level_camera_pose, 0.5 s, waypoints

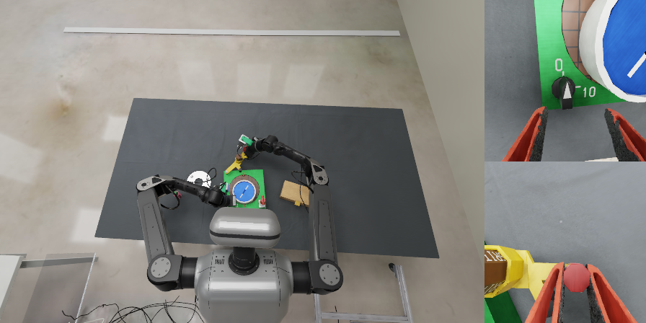R 15 1127 515, -50 82 27, 48 0 88, 18. L -73 1112 213, 20 97 10, 98 -21 3, 50. Camera 1225, 0 93 37, 100 0 0
R504782379450582527548500588018 L482778303520597510598479503050

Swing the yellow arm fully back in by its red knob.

R508782376452582531554500584013 L482778303520597511598479503050
